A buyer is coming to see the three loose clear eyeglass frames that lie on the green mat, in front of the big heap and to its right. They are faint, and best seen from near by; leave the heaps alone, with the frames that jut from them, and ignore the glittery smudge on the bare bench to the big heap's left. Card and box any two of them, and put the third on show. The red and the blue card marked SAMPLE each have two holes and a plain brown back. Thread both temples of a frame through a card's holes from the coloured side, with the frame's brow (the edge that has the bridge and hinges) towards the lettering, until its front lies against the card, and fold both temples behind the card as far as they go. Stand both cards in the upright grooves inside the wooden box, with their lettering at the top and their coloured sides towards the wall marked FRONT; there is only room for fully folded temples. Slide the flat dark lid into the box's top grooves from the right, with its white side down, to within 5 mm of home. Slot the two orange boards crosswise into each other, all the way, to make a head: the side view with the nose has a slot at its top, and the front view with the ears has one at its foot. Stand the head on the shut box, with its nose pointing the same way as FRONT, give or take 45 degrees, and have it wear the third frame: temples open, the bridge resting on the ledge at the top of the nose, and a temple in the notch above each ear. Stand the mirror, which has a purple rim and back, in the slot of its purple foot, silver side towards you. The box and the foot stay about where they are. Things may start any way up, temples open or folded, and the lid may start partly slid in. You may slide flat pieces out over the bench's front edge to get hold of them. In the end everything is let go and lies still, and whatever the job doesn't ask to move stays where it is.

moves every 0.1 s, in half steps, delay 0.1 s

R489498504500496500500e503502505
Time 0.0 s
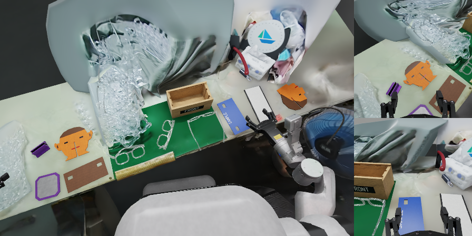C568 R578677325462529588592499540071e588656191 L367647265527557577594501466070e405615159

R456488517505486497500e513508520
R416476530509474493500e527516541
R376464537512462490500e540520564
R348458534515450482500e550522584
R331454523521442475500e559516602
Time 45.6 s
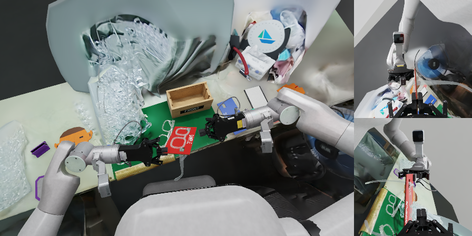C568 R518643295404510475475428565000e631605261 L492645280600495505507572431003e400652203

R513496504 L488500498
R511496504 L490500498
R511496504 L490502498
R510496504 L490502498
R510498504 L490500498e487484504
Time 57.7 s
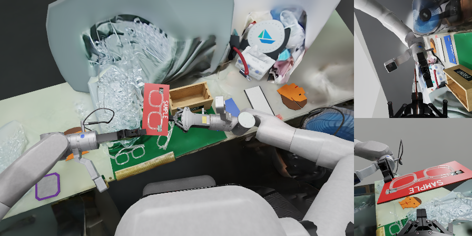C568 R492655312401490505504506600000e618628271 L476645295597514522482596521003e381609214

L490522508531498509499
L493516505519498505499
L493518505519498505499
L490522508531498507499
L493518505519498505499
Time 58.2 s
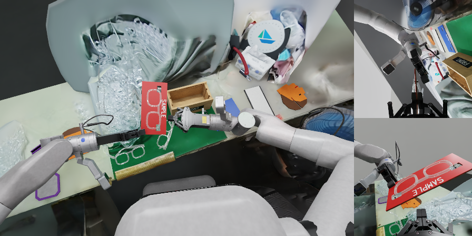C568 R492655312401490505504506600000e618628271 L474649297595514528475586544003e381610213

L493518505519498505499
L490522508531496509499
L493518505519498505499
L493518503519498505499
L490522508529498509499
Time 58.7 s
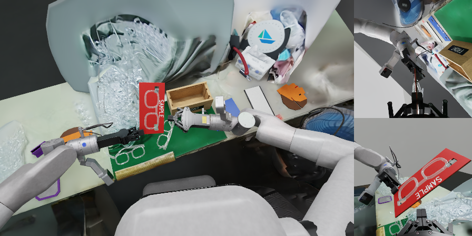C568 R492655312401490505504506600000e618628271 L472653299594513533469573560003e381610212

L493518503517498505499
R505492497487498506522 L498508502
R509486493470496509522
R510484492464496510518
R510482490466496510500
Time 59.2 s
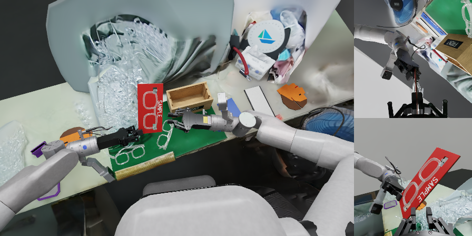C568 R493653311401485505502523597022e619628270 L471656299593513535466568565003e381610212

R506488491481496505500
R505490493481496505500
R505484495476496508500
R505486493479496506500
R505488493479498506500
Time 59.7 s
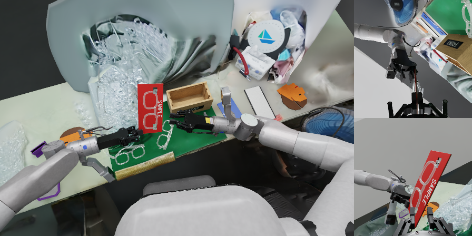C568 R495650310402481506497543590022e620628268 L471656299593513534467568565003e381610213

R507488495479498506500
R505490493481496505500
R505490495485496504500
R503488494485498505500
R505488497485498505500
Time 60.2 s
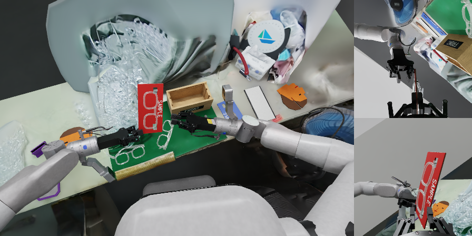C568 R496648309403478507493557582022e621627267 L471656299593513534467568565003e381610213

R503490494483498505500
R505490495483498505500
R503492494487498504500
R503492496487498504500
R505488495485496505500
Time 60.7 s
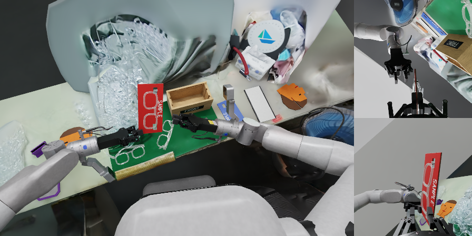C568 R497646308403476509490567573022e622627266 L471656299593513534467568565003e381610213

R505488495485496505500
R505490497485498505500
R503492494487498504500
R501494496494498501500
R500496498
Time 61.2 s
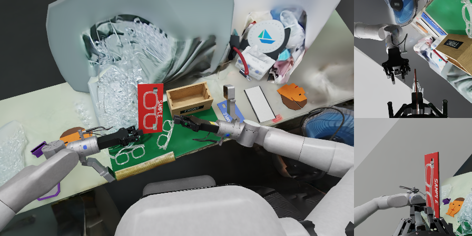C568 R499645307404474510486575565022e623626265 L471656299593513534467568565003e381610213

R500496500
R500494500
R498494500
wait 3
R484512520502492511500
R469524537505484519500
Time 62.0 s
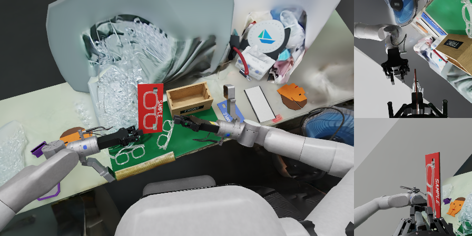C568 R498645308405471507482574565022e621628267 L471656299593513534467568565003e381610213

R467526539505488515500
R465516528504492511500
R466510522504492511500
R466506518503492509500
R473506516503494507500
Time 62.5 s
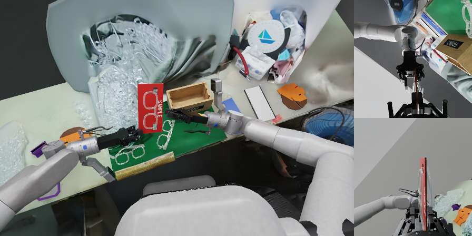C568 R490649315408460498469569565022e609637274 L471656299593513534467568565003e381610213

R484502507501496504500
R486498502
R486494500
R484492499
R484492497
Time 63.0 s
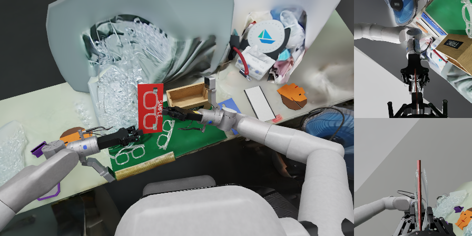C568 R487649316409459496467568565022e604639277 L471656299593513534467568565003e381610213

R484492497
R490494498
R492496499
R494498499
R494498499502500500478
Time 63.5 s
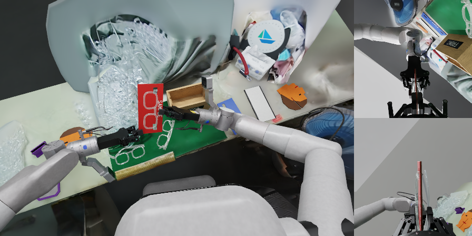C568 R485648316409459496466568565022e603639277 L471656299593513534467568565003e381610213

R498498500502500500478
R498500500500500500488
hold
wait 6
L500500500500500500521
L500500500500500500521
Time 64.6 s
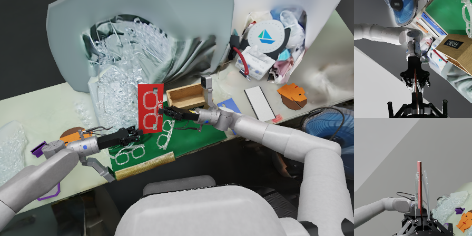C568 R484647316409459496466568565002e603639278 L471656299593513534467568565005e381611213

L500500500500500500517
L500500500500500500505
hold
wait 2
L490498496
L481498493
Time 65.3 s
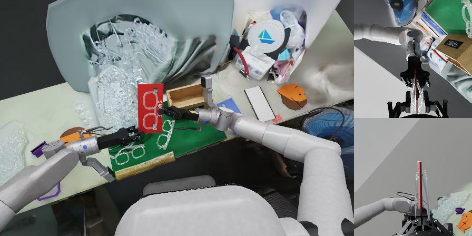C568 R484647316409459496466568565003e603639278 L471655299593512534467568565022e381610212

L475498492
L477498492
L479498494
L481498495
L485498495
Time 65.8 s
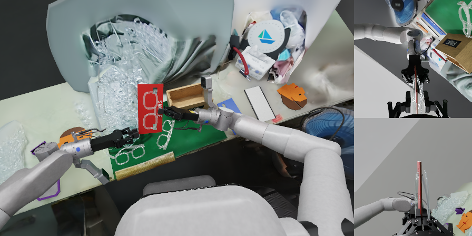C568 R484647316409459496466568565003e603639278 L466655297593513534467568565022e381609209

L487498496
L487498496
L486498498
L488498498
L488498498
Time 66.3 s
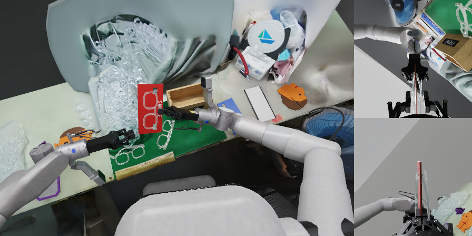C568 R484647316409459496466568565003e603639278 L463655296593513534467568565022e381608208

L489498496
L489498496
L489498496
L488498498
L488498498
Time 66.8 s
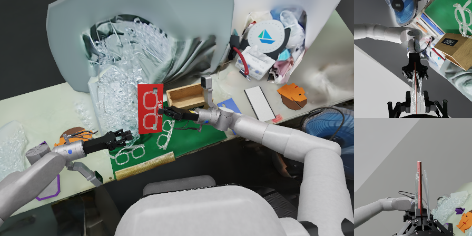C568 R484647316409459496466568565003e603639278 L461654295593513534467568565022e381607206

L489498496
L489498496
L488498498
L492498499
L496498499
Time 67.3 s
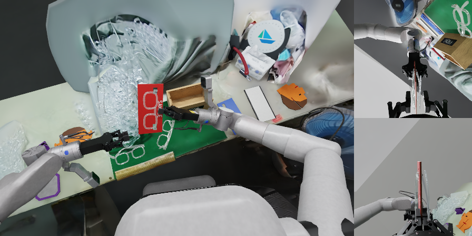C568 R484647316409459496466568565003e603639278 L458654295593513534467568565022e381606205

hold
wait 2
R508492510510494488499
R515484519519490475499
R521474532525490472499
R521472530525490472499
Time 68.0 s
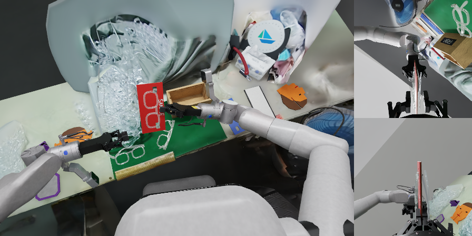C568 R486646318405472487471566570003e605633280 L458654295593513534467568565022e381606205

R519476532526490470499
R521476532526490470499
R521480532526490470499
R521484532526488470499
R519486532525488472499
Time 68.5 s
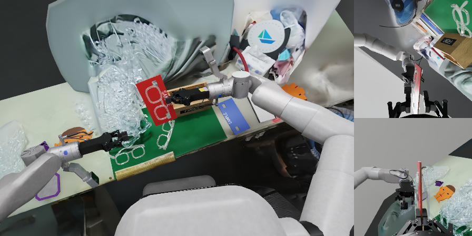C568 R492643324404503474480557580003e607619285 L458654295593513534467568565022e381606205

R517486533525490472499
R515492529524488470499
R515492529524488470499
R515496531523488472499
R515498529525488472499
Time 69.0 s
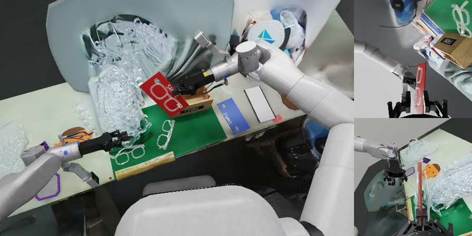C568 R497643331412534468485545588003e603608291 L458654295593513534467568565022e381606205

R515504529525488472499
R515504529523488472499
R515510529524490470499
R515514529524488470499
R516516527523488472499
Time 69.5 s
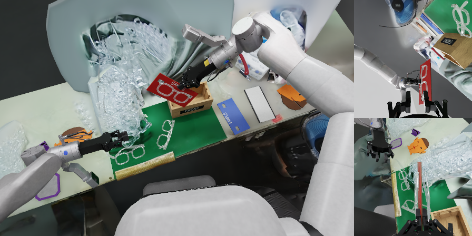C568 R503647338428562469485530594003e597598295 L458654295593513534467568565022e381606205

R513518529523488472499e463450512
R516522527524488470499e461448512
R517524529524488468499
R515526529524486470499
R516532527524486470499
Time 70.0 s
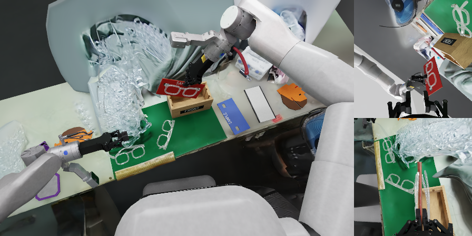C568 R508655345451584478481515597003e589589297 L458654295593513534467568565022e381606205

R514532523521488473499
R511528520518490477499e467468502
R509522518516492480499e469468501
R506510511510496488499
R505506509508496491499
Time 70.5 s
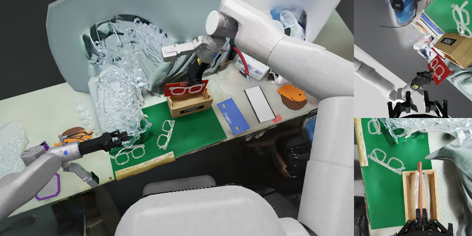C568 R511661350468594488476505597003e582584298 L458654295593513534467568565022e381606205

R507512509508496489499
R505512509508496489499
R503510509506496491499e478480500
R505510509506496491499e478478498
R506508511508496489499
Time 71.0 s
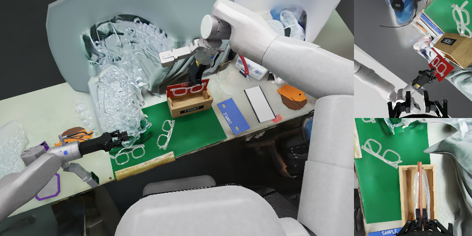C568 R513665352476597491474502596003e579582299 L458654295593513534467568565022e381606205

R503506509507496493499
R501502504505498497499
hold
hold
hold
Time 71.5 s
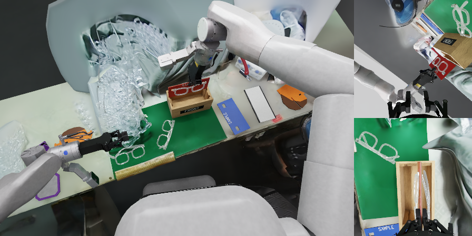C568 R513666353479598494472500596003e578581299 L458654295593513534467568565022e381606205

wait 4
R507506507496500510499
R514512515495500519499
R516522513496502513499
R510528504
R500522498
R500516498
